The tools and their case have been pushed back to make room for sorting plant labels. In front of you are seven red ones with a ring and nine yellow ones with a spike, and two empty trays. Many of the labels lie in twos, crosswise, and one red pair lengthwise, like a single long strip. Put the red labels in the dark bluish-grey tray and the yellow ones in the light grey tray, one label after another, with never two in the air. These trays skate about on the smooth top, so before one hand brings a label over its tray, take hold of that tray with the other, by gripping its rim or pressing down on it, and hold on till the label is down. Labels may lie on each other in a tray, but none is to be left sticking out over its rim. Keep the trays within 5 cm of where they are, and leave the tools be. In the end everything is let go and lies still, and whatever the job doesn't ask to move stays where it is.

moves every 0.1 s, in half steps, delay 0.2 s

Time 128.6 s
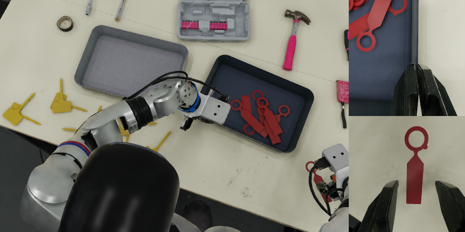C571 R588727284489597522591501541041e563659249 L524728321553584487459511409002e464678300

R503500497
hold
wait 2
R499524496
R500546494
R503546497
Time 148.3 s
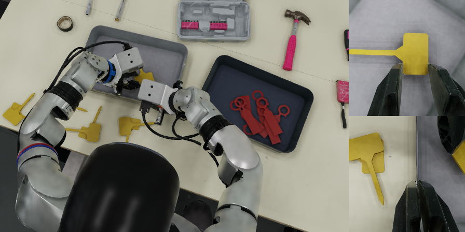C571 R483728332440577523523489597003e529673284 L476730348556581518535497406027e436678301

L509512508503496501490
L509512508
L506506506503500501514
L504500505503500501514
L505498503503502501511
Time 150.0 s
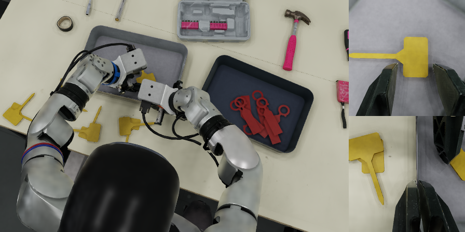C571 R483728332440577523523489597003e529673284 L477733350555581521537499407040e438678300

L484432455502512485500
L491442438503514482486
L499450429502516480486
L505466450502510485492
L512478450504510486495
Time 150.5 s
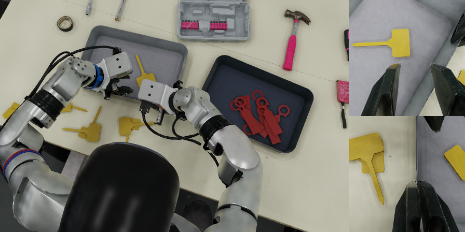C571 R483728332440577523523489597003e529673284 L472722341561577518530498405031e425677295

L515490439504510486500
L509494449503508489500
L519498461507508487500
L520510464505506490500
L520518462503506491500
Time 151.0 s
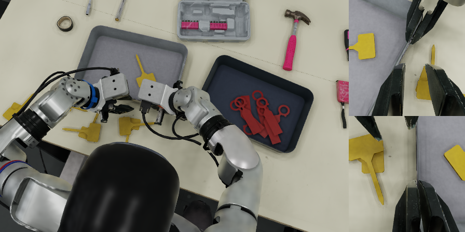C571 R483728332440577523523489597003e529673284 L474720328569571513521497402023e418678286

L519520473503506491500
L515526481502506493500
L511526488501504496500
L505524490499504498500
L503522491
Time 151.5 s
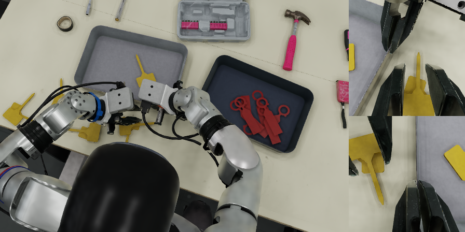C571 R483728332440577523523489597003e529673284 L479722322574566511517498401023e418681283

L503518491499502498500
L506518492501502497500
L506518492
L501516491499502498500
L498510492
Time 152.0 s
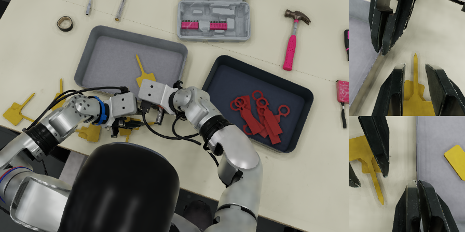C571 R483728332440577523523489597003e529673284 L481726321576564510514499401023e420683282

L498508492
L498506492
L498506494
L496504495
L496504495
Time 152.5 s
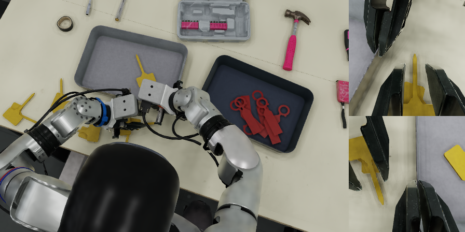C571 R483728332440577523523489597003e529673284 L482727321576564510513500401023e421683282

L496502495
hold
hold
hold
hold
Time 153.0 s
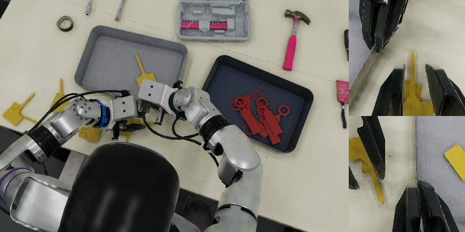C571 R483728332440577523523489597003e529673284 L482728320576564509513499401023e421684282

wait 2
L499522503500502500500
L499542504500504500500
L499546503
L499534498
L501518497500502500477
L504508499500502500477
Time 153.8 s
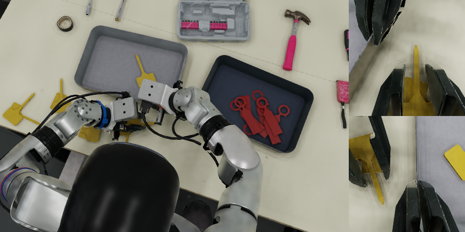C571 R483728332440577523523489597003e529673284 L481733321577564509512499401023e423685282

L503504497498502501490
L503504497
L503504497
L503504497
L503488497
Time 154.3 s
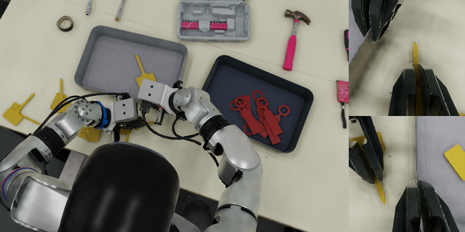C571 R483728332440577523523489597003e529673284 L481734321577563508511499401005e423685282

L501472497
L482448503
L464434511
L472450511
L492472507
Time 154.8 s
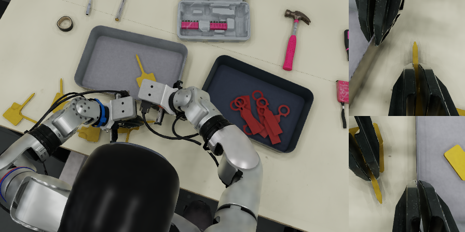C571 R483728332440577523523489597003e529673284 L479730321575565507510499401005e421684282

L501488504
L499494504
L499494504
L499494503
L499496503
hold
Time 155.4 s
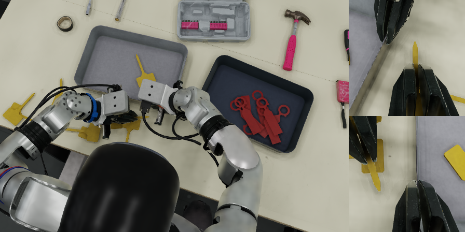C571 R483728332440577523523489597003e529673284 L477726322576564507511499401005e418681282

hold
hold
L497480509500490500496
R501498502 L495460518501480502496
L494458542499472503496
L492468563499468503496
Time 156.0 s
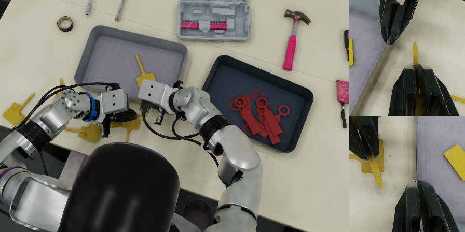C571 R483728332440577523523489597003e529673284 L476723323576564510514499401005e418680282

L491484559499472503496
L488496562497472503496
L486502571497468503496
L488502569499470503496
L485508567497470503496
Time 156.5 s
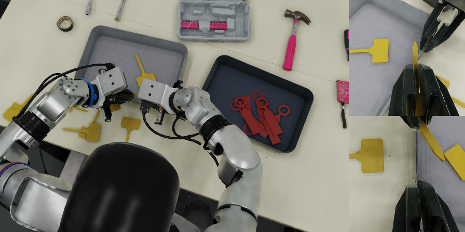C571 R483728332440577523523489597003e528673284 L474718335571566525534499406005e420679286

L485512574499468503496
L485512567499470503496
L482524564499470504496
L484528564500470506496
L487530560500472506496
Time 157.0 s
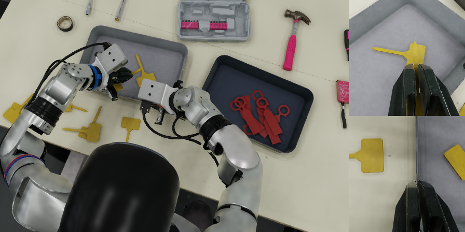C571 R483728332440577523523489597003e528673284 L472720350563567539555496416005e426680292

L489518539502484506496
L491522524501490504496
L497524518503494503496
L502524518503494503496
L503520516503496503496
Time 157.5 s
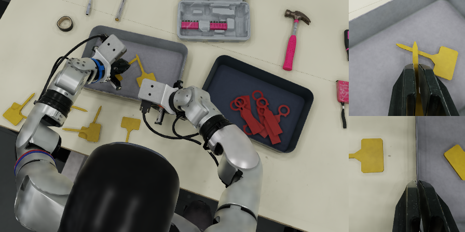C571 R483728332440577523523489597003e528673284 L470726359555569547568496426005e433681296

L504516511503496503496
L505514511
L505512511503498503496
L505512511
L505512509503500503496
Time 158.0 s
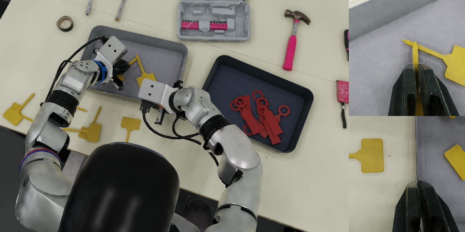C571 R483728332440577523523489597003e528673284 L469731361552569550572497430005e436682297

L507506508503502503514
L508500506503502503513
L509496503503504503510
L509496503
L511496501
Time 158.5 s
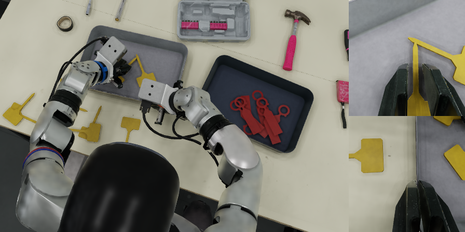C571 R483728332440577523523489597003e528673284 L468733362550570551573497432016e438682298

L509498501
L509498501
L504498501
hold
hold
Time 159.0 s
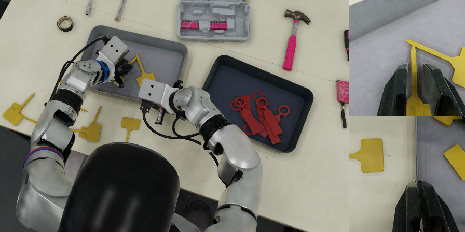C571 R483728332440577523523489597003e528673284 L469733362550570551572499431017e438681298

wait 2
L501476489499510503500
L500450479497518505500
L500444460495530510500
L504450446493536511500
L505464436493540511514
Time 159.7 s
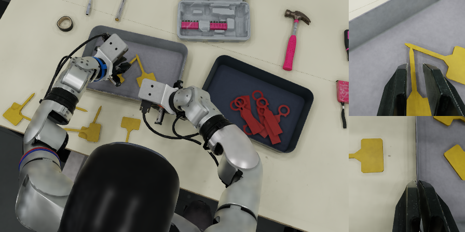C571 R483728332440577523523489597003e528673284 L469727361552571548567502426017e435680298

L503472430492540509514
L502482426492540509522
L502484426494540508515
L502490426495538510508
L500492427495538510500
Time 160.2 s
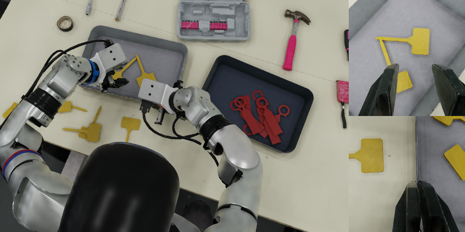C571 R483728332440577523523489597003e528673284 L468720347556578528541503409040e425676295

L498496427495538510500
L495502428495538510500
L497502455498526507500
L495508464500522506500
L494514466498522507500
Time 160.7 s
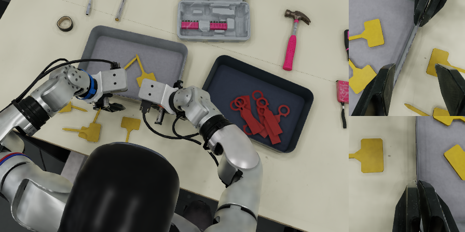C571 R483728332440577523523489597003e528673284 L469719330556583507512501401045e419672292

L493516464498522507500
L493510479499514504500
L493514490499510504500
L492518494499510504500
L491522499499508504500
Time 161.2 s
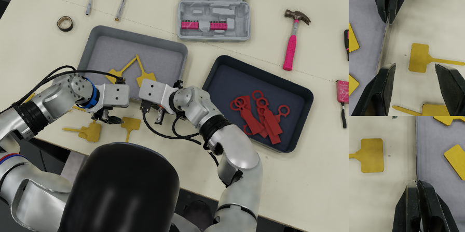C571 R483728332440577523523489597003e528673284 L469722323553585498497500400045e417671291

L496518499499508504500
L496516501499508504500
L494516500499508504500
L494518500499508503500
L496512501
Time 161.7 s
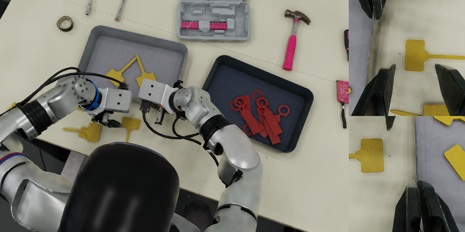C571 R483728332440577523523489597003e528673284 L468726322550586493487499401045e419672292

L497506503
L495500506
L497500505
L497500505
L497500505
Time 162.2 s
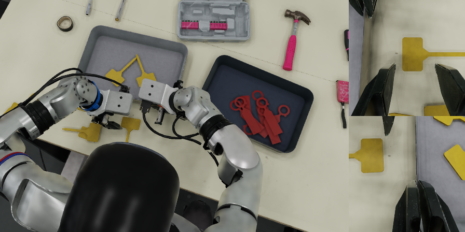C571 R483728332440577523523489597003e528673284 L468728321549587490483498401045e419673292

L497498505
L499498503
hold
hold
hold
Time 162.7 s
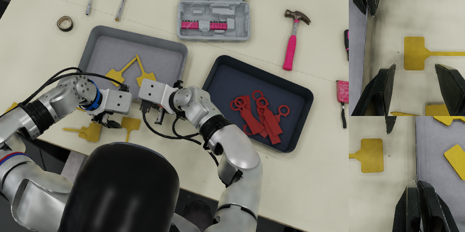C571 R483728332440577523523489597003e528673284 L468728322549587491484498401045e419673292

L498526501
L498550501500502500500
L496550499
L493538498
L495520497501502502460
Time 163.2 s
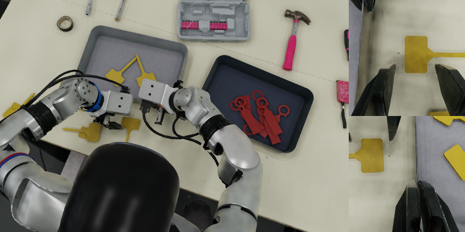C571 R483728332440577523523489597003e528673284 L468731322550586491484499401045e421675292

L497510497501502502460
L496506495499502503469
L496508495499500503473
L496506495499500503473
L496506495499500503473
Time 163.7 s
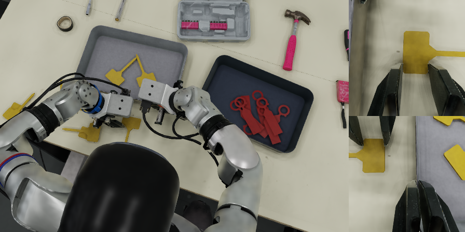C571 R483728332440577523523489597003e528673284 L468735322550586491483500401027e421676292

L496490495
L496474495
L480452502
L464432513
L475448514
L497470505
L509486503
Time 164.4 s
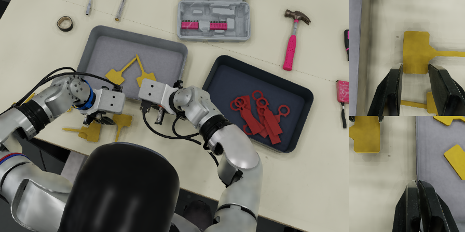C571 R483728332440577523523489597003e528673284 L462728323546588491483499401027e418672291

L508490504
L504490505
L504490505
L503492503
L501496504
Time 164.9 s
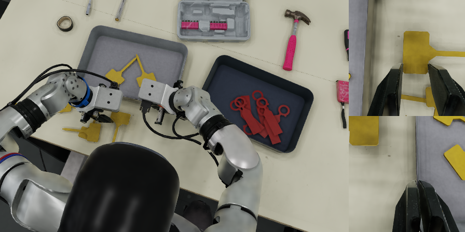C571 R483728332440577523523489597003e528673284 L462727323547588491483499401027e417671291

hold
hold
hold
L503474518500488500490
L508448533500478500490
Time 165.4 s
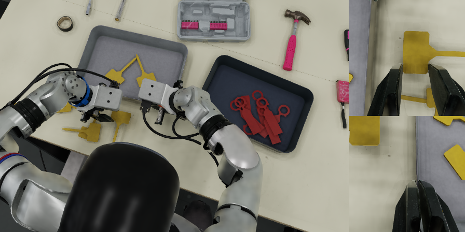C571 R483728332440577523523489597003e528673284 L462726323548587491483499401027e417670291

R501498502 L509450531498478501490
L511454534498476501490
L512452545498472501490
L513450550498470501490
L515462556498468501490
